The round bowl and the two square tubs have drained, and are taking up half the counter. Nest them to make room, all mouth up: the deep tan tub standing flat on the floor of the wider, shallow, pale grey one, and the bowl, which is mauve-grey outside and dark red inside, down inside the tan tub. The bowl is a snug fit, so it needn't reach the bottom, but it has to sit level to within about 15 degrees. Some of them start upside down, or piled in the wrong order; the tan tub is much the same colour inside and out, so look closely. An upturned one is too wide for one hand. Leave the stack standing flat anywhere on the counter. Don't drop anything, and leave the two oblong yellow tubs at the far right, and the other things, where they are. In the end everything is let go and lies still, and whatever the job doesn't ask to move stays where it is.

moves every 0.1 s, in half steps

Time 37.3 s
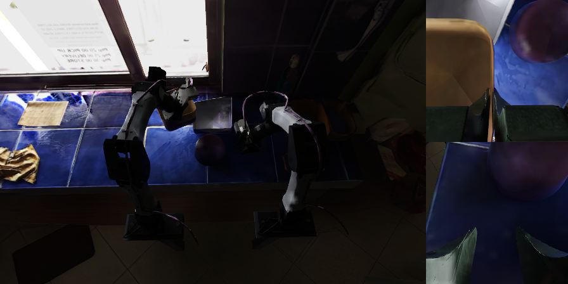C562 R523727364421558481477502597047 L466704387552582525541502409002

L579472514508528494498
L595474519508534494498
L577476512506528494498
L577476514508530494498
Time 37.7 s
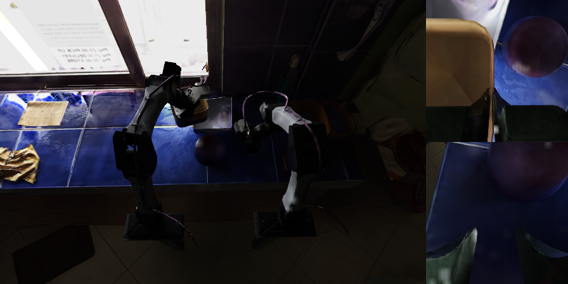C562 R523727364421558481477502597047 L478703389554582517529501404002

L581476514508530494498
L597476519510536493498
L580478510508530492498
L570486510506528492498
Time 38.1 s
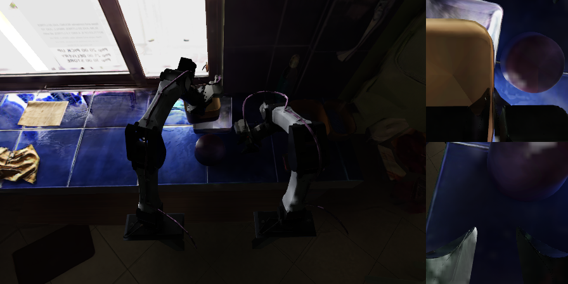C562 R523727364421558481477502597047 L489703392556582510516501401002

L562490509506524492498
L563492511509524490498
L560494503506522492498
L542496500506518492498
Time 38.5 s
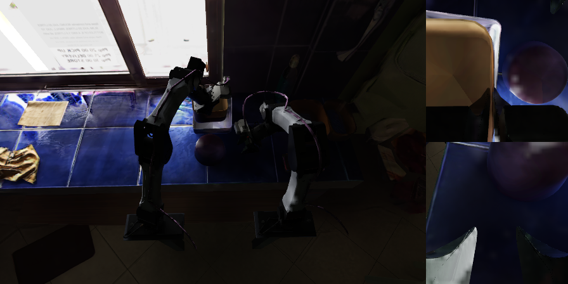C562 R523727364421558481477502597047 L496706393557582505507501400002

L528496500506512492498
L520498499506510492498
L518502497504508492498
L516510493502508492498
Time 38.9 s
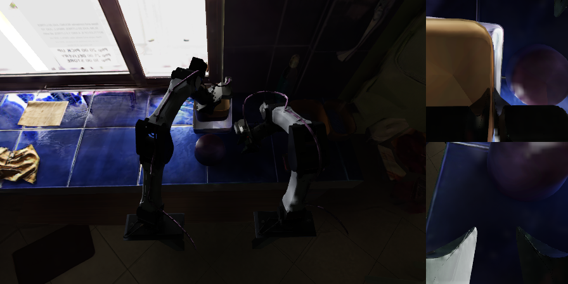C562 R523727364421558481477502597047 L497707395557582506506503400002

L515514489500508494498
L515510487500508494498
L515502489502508494498
L515494489502508492498
